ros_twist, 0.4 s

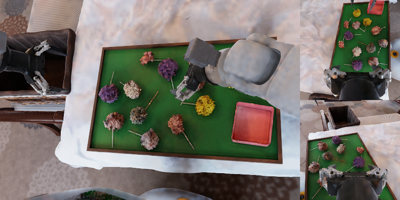R 432 1 247, 18 64 -75, 98 -18 8, 101. L 369 291 315, 22 -33 -92, -95 -29 -12, 101. Camera 177 -186 914, 23 34 -91, 23 -93 -28

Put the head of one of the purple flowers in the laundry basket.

right_twist: {linear: {x: -0.082, y: 0.109, z: -0.018}, angular: {x: -0.02, y: 0.17, z: 0.21}}
right_gripper: {position: 0.101}
left_twist: {linear: {x: 0.000, y: 0.000, z: 0.000}, angular: {x: 0.00, y: 0.00, z: 0.00}}
left_gripper: {position: 0.101}
